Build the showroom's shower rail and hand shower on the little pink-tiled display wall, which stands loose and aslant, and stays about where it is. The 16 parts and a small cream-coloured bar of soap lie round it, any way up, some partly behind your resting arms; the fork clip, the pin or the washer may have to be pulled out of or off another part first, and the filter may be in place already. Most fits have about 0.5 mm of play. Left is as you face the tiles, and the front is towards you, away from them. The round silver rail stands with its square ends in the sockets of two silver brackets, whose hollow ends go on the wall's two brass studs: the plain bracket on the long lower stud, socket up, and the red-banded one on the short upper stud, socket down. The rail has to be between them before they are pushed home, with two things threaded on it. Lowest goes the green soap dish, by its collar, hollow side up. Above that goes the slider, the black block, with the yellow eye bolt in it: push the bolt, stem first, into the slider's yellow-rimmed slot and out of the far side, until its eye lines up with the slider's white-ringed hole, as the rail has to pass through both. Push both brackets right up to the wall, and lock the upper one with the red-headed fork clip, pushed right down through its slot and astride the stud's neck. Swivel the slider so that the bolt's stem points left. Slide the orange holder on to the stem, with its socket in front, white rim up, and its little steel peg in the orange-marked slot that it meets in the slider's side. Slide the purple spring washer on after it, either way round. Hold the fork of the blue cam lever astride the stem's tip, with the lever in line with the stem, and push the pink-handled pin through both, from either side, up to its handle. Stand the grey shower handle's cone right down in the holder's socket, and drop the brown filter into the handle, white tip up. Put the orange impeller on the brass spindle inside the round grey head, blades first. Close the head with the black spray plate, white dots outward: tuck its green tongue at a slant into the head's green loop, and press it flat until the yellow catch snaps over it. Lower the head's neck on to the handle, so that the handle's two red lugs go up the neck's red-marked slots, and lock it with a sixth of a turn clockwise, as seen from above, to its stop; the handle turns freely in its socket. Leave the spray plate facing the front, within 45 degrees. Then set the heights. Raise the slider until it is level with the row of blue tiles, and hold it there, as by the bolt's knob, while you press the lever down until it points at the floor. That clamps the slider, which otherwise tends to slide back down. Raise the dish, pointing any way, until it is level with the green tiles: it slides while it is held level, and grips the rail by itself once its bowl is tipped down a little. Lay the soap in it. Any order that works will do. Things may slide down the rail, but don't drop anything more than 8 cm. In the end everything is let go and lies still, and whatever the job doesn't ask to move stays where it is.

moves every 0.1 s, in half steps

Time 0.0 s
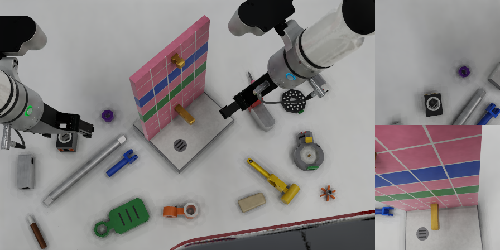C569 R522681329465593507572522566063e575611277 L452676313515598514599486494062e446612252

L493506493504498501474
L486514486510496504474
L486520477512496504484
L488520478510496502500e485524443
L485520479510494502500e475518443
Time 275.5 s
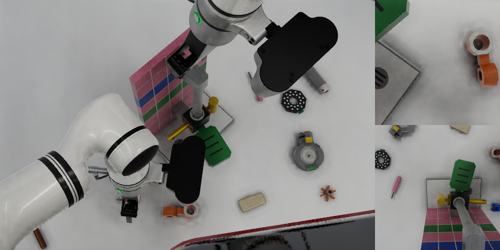C569 R501642327482597519428500431035e565574299 L476705292492600501489500401019e444607259

L502506498e499492508
L502506498e498490510
L502504502
L500506500
L500506500
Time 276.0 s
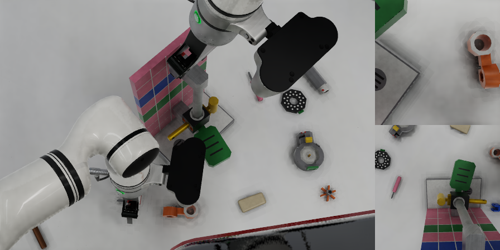C569 R501642327482597519428500431035e565574299 L476707292492600501489500401020e444606260

L502506498
L502506498
L504506499e501492508
L502506498e500492510
L502502502
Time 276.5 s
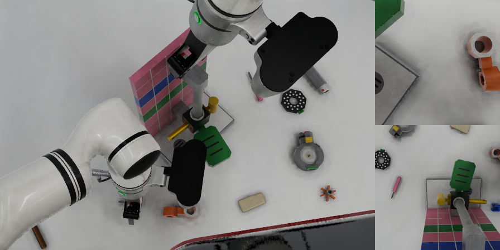C569 R501642327482597519428500431035e565574299 L477708292493600501489500401020e445605261

L498504500
L500504500
L500506498
L502506498
L505504497
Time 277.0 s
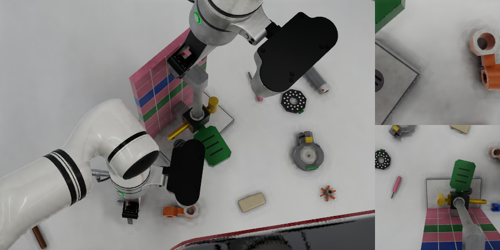C569 R501642327482597519428500431035e565574299 L476709292492600501489500401020e445605261

L503502496
Le499494506
Le499494506
hold
hold
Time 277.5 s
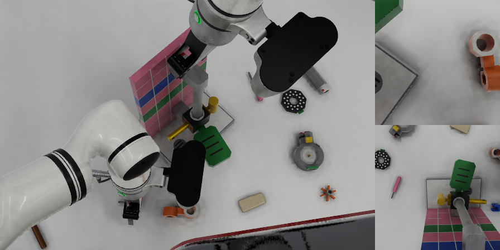C569 R501642327482597519428500431035e565574299 L477709292492600501489500401020e445605261

hold
hold
R500500500500500500494 L500500500500498500514
R500500500500500500494 L500500502500498500512
R500500500500500500495 L500500502500500500510
hold
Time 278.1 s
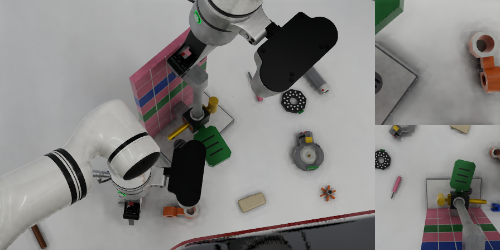C569 R501642327482597519428500431029e565574299 L477709292493600501490500401030e445605261

hold
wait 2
L500488500
L502476500
L504470501
L502476500
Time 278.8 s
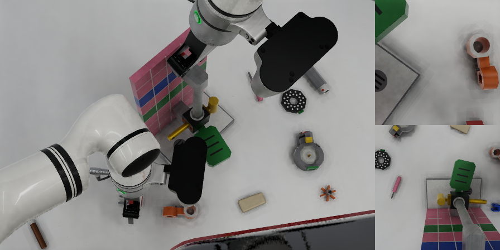C569 R501642327482597519428500431029e565574299 L477705292492600501490500401030e443603262

L500476500
L500472500502500498500
L500470500
L490474498504500499500
L484476499507500497500
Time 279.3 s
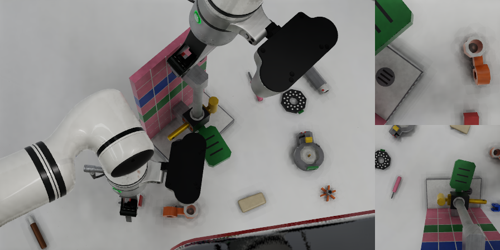C569 R501642327482597519428500431029e565574299 L477698292494600504489503401030e438601262

L480476499509500497500
L480476499508500499500
L482476497507502497500
L484482497
R497496493500496502500 L480486499506500499500
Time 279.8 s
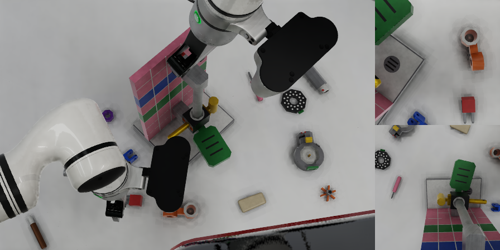C569 R501642327481596518428500430029e565574299 L472693292496599510489509401030e430599259

R494492487502492502500 L480484499509500497500
R492490485501490504500 L474486498507500497500
R492490485499490504500 L472486497507500497500
R494490485499492504500 L472484497509500497500
R494490485501492504500 L474484498509500497500
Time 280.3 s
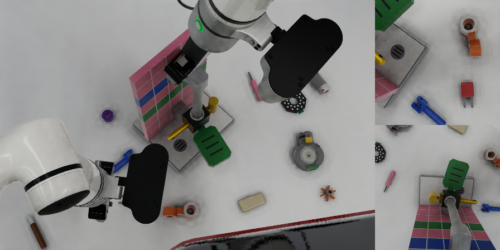C569 R499640323477596517434498424029e567575299 L467689291499599517488517402030e422597253

R496492487502492502500 L478488498507500497500
R496496489500494502500 L476490498505500497500
R494500487500494502500 L474490500507500497500
R494502487501492504500 L470490499507498497500
R492502487501492504500 L470490497507500497500
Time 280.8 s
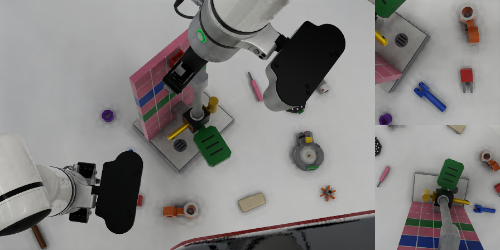C569 R497639320473595516439497420029e569576299 L460686291502598522489522403030e414594247

R494502487502492502500 L470490499509500497500
R494500487502492502500 L470490497509500497500
R494502487499492504500 L470490497507500497500
R494502489499494504500 L476492498505500497500
R494504489502494502500 L476494500507500497500
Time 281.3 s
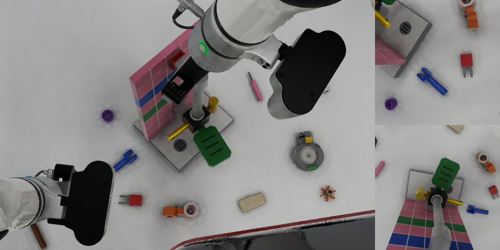C569 R496640317470594515445496417029e571577299 L454684291504596528489528405030e408591239

R492508487502494502500 L474492498507500497500
R492512485501492504500 L468492497507498497500
R493512483501492504500 L470492497507500497500
R493512483501492504500 L470492497507500497500
R491512482499492504500 L470492499507500497500
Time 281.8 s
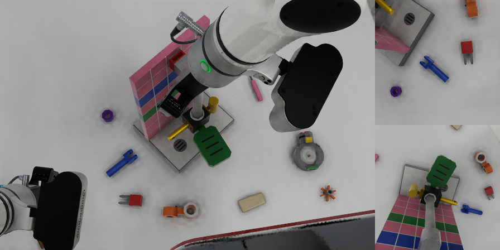C569 R494642313466593515450496413029e572580298 L447682290507594534489534407030e403586230

R492514485499492504500 L470492497507500497500
R492510487502492502500 L476494496506500499500
R492514487502492502500 L476492496506500499500
R490518484501492504500 L476488498507500497500
R493524483501492504500 L470488499507498497500
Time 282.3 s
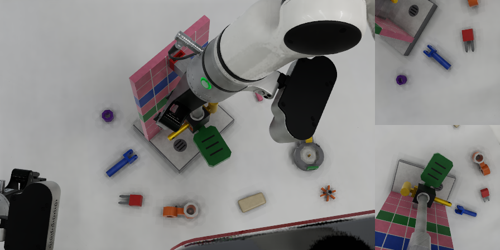C569 R493646310463592513457496410029e574584297 L440680290509592539490540409030e400581223

R493524483501492504500 L470490497507500497500
R493522483501492504500 L470490497507500497500
R491522482501492504500 L468490497507498497500
R491522482501492504500 L470490497509500497500
R492518485499494504500 L474492496506500499500
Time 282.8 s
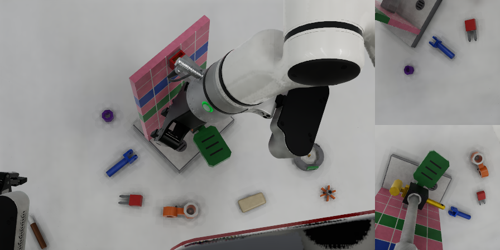C569 R491651306459590512463496407029e576588295 L434677289512589545490546412030e398575216

R492520485500494502500 L484496497
R492524487502494502500 L496498501
R492528485501492504500
R492526485501492504500
R492526485501494504500
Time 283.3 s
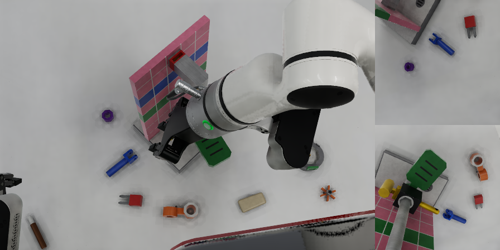C569 R490657303456589511468496405029e578593293 L433677289512588545490546412030e398574215

R490526484501494504500
R492526485501494504500
R492526487501494504500
R494528487500494502500
R494528487500494502500
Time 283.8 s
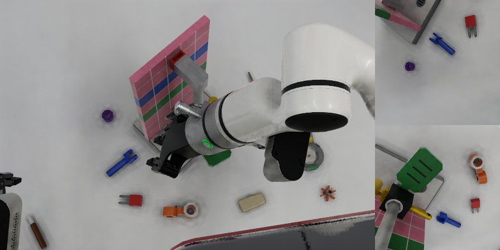C569 R488664300453588510474497403029e580597290 L433677289511588545490546412030e398574215

R494528489502494502500
R494528487501496504500
R494528487501496504500
R494528487502494502500
R494528489
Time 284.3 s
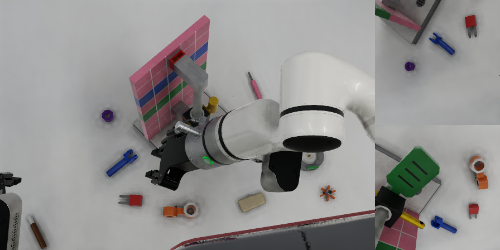C569 R487671298451587509479498402029e581601287 L433677289511588545490546412030e398574215

R494528489499496504500
R494528489501496504500
R495530491502496502500
R494528489502496502500
R493526491500496502500
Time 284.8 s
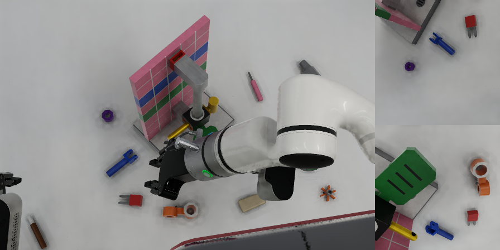C569 R486678296448585508483499402029e582604284 L433677289511588545490546412030e398574215

R494524489500496502500
R495518493
R497516491500498502500
R497516493502496502500
R497518493
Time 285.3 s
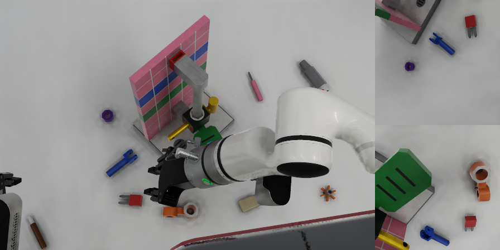C569 R486682294447585507485500401029e582606282 L433677289511588545490546412030e398574215

R495518495
R495516493500498502500e499498504
R497512493e501496504
R500510500502498502500
R500510500
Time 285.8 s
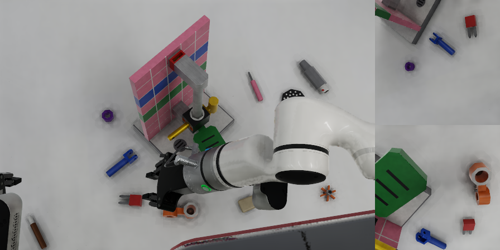C569 R485686293446584507487500401029e582606282 L433677289511588545490546412030e398574215

R500512498
R498510498
R497508495
R497508495500498500500e497494506
R496506497e499492508
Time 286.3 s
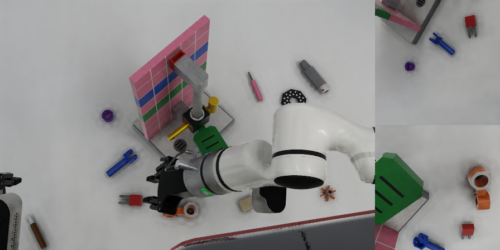C569 R484688292446584506488500401029e581607281 L433677289511588545490546412030e398574215

R498504502
R500504502502498500500
R500506498
R500506498
R500506498
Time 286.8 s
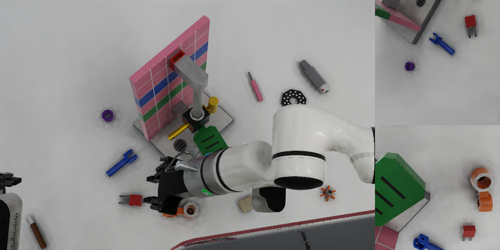C569 R485689292445584507489501401029e581606282 L433677289511588545490546412030e398574215

R498506498
R496506497
R498506498
R497504495500498502500e501494506
R499506496e501492508
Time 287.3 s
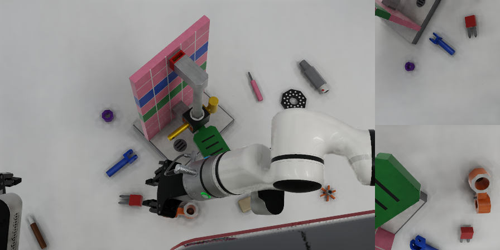C569 R484690291445583506489500401029e581606282 L433677289511588545490546412030e398574215

R500504502
R501502504
hold
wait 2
R498512500
R496524501
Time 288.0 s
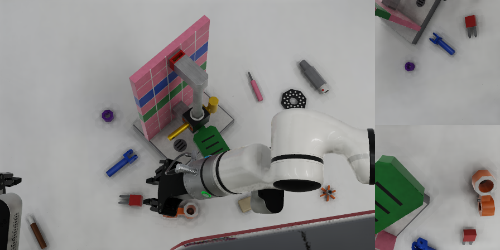C569 R484692292445583507489501401029e580606282 L433677289511588545490546412030e398574215

R492530497
R493528495
R493526495
R495520495
R490518496
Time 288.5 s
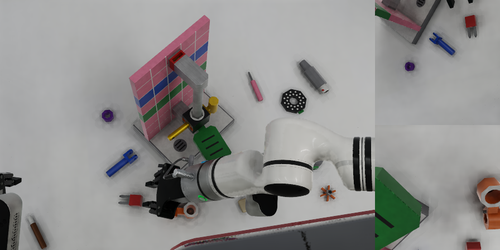C569 R483699292445583507489501401029e577608280 L433677289511588545490546412030e398574215

R490518496500498502500e483494505
R488518496e481494507
R490514500
R490514498
R490512496
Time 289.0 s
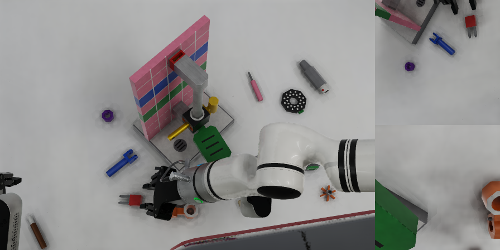C569 R482703292444583506490501401029e574608281 L433677289511588545490546412030e398574215

R492510497
R490508496
R490508496
R490508496
R492506497
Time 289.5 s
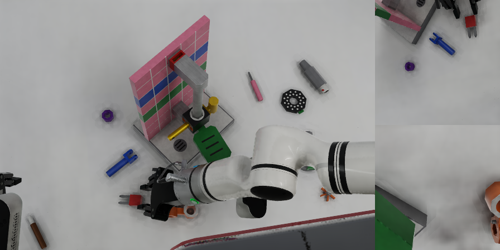C569 R480705292444583506490501401029e571608280 L433677289511588545490546412030e398574215

R492506497
R492506497
R494504497
R494502497
R494504497
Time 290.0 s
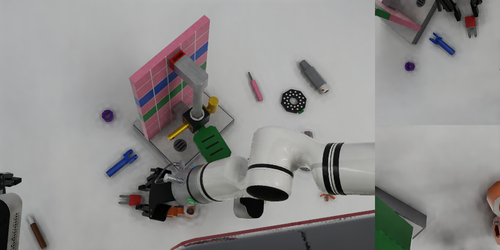C569 R479707292444583506490501401029e569608280 L433677289511588545490546412030e398574215

R492506497
R492504497
R492504497
R494504497
R494504497
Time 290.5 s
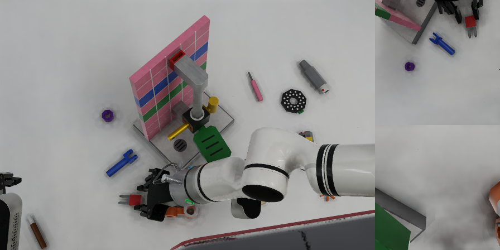C569 R478708293444583506490501401029e568608279 L433677289511588545490546412030e398574215

R492504497
R494506497
R495502495
R497500495
R497500495
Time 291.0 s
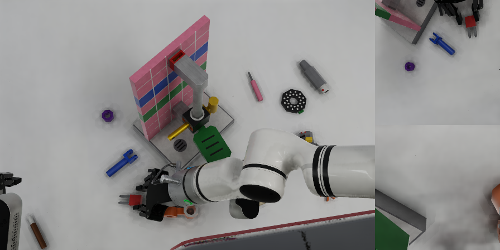C569 R478709293444583506490501401029e567608279 L433677289511588545490546412030e398574215

R497500495
R497500495
hold
hold
R500500500500500500471
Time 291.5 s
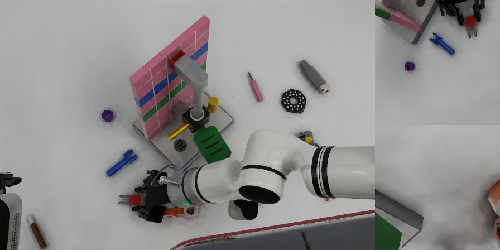C569 R478709292444583506490500400024e566608279 L433677289511588545490546412030e398574215

R500500500500500500471
R500500500500500500481
R500500500500500500481
R500500500500500500481
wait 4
R500490500 L507496507501500496500
R500482500 L516490515503502494500
R502478502 L519486519503502496500
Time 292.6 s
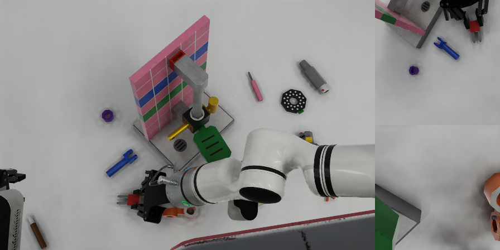C569 R477706292444583506490500400020e567608279 L435676291514588546491547412030e398574216

R503480505 L519488519503502496500
R504480503 L523486522505504495500
R503480505502496498490 L523486520503504494500
R503480505502492498490 L519488519503502494500
R503480507504492499490 L517488519503502494500
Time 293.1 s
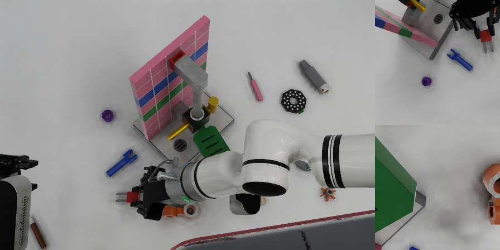C569 R477701292444583505494502400020e569606282 L440673296519586548491550414030e397574219

R503480505504492499490 L517488519503502496500
R503480505502492498490 L519488519503502496500
R505480507504490499490 L521488520503502494500
R505480507506486499490 L523486520503502494500
R505480507506484499490 L521488520503502494500
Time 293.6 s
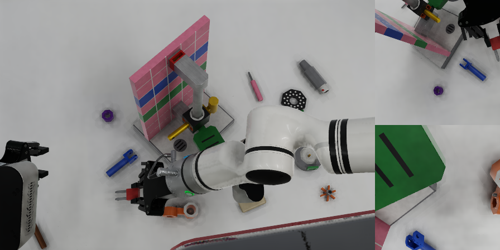C569 R478696292445583502504506400020e570602286 L445670300523584549492552415030e398573223

R505478509504486499490 L521488520503502494500
R505478509504486499490 L521488520503502494500
R505478509507486497490 L521488520503504494500
R507478509507486497490 L521488520503504494500
R505478507506486499490 L521486522505502495500
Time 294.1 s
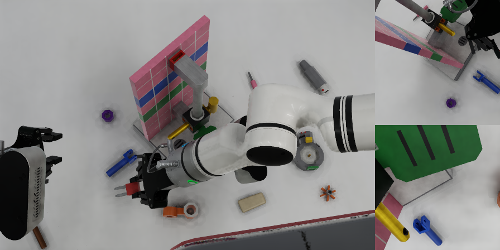C569 R478691294446584499517510402020e570596290 L450667305529581551493555417030e398573226

R507478509506488499490 L519488519
R505478509506486499490 L521488520503502494500
R505476509506486499490 L523486520503504494500
R504476511506488501490e511490506 L519486521503502494500
R506476511506486501490e511492506 L519488519503502496500
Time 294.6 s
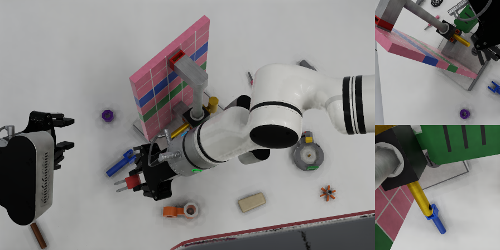C569 R479685296446584497530516406020e572592293 L455664310533578552494557418030e398573229

R509478510506488499490 L519488519503502496500
R507476509506488499490 L521488520503502494500
R503474509508486499490 L521488520503502494500
R506476511506486499490 L521488518503502494500
R506474511506486501490 L523486520503502494500
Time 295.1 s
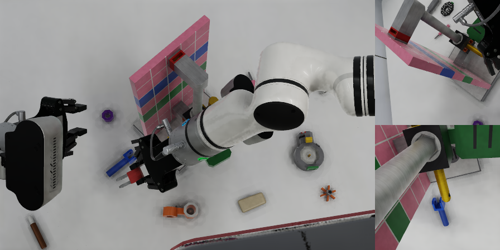C569 R480680297447584495542522412020e573588295 L461661314537576554495559420030e399574233

R506474513506488501490 L521488520503502494500
R506476511508486499490 L521488520503504494500
R504476511508488499490 L521488520503502494500
R504474511508488499490 L521486522505502495500
R506474511508486501490 L521486520505502495500
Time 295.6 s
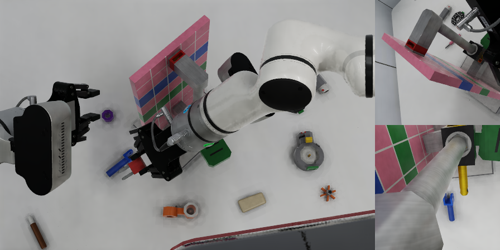C569 R481674300447585495552528419020e574584297 L466658319542572555496562422030e400574237

R506474511508486501490 L521488520503502494500
R508476512508488499490 L523488520503502494500
R504474511508488499490 L521488520503502494500
R504474513508488501490 L521488518503504494500
R506474513508486501490 L521486520
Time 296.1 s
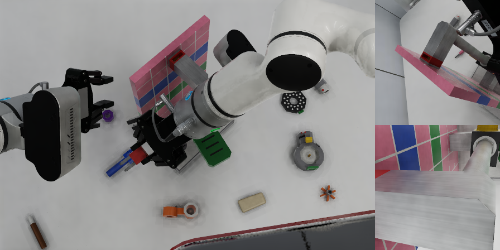C569 R482668302447585495561534428020e576580298 L471655323546569556497564423030e402573241

R508476512508488499490 L521484522503502496500
R506476511508488499490 L521486520503502494500
R506474511510486502490 L512494512
R506472513510486502490 L505496505
R508472513510486500490
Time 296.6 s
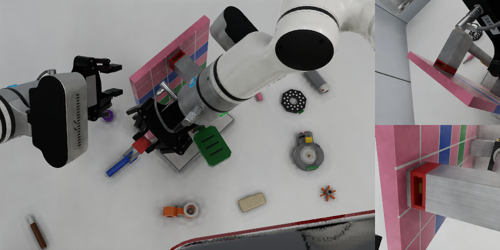C569 R484662305447585495569539440020e578576299 L474653326549567556498565424030e403573244

R508470515510486500490
R506478511508490501490
R506480511508490501490e510496500
R506476511510486500490
R508474513512486500490
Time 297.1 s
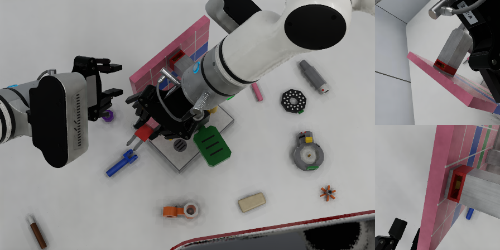C569 R485656308448585496575545452020e579574300 L474653326549567556498565424030e403573244

R508472513512486500490
R507482509508492499490
R506480511508492499490
R508478512512486500490
R507472517514486500490
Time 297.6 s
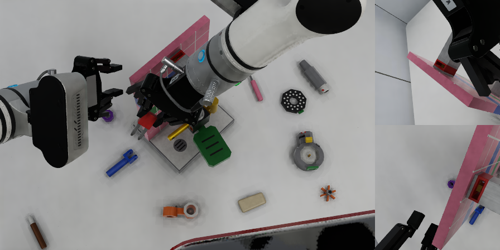C569 R487651311448585499580549465020e581570300 L474653326549567556498565424030e403573244

R508474515512486500490
R508472515514486500490
R508472515514486500490
R510472516516484501490
R508476513514488500490
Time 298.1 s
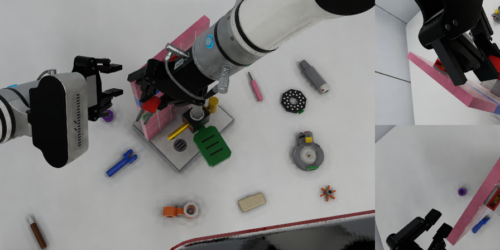C569 R488645314447585503583552482020e583566301 L474653326549567556498565424030e403573244

R508478513514488498490
R508474515516484499490
R509472518518484499490e510492500
R508480513512490500490
R508484513514488498490
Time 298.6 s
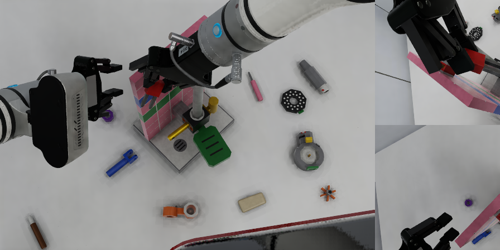C569 R490639318447585508585553499020e585563300 L474653326549567556498565424030e403573244

R511480516519486497490
R509474518521484497490
R509474518523482498490
R509474520525482498490
R507478517521486497490
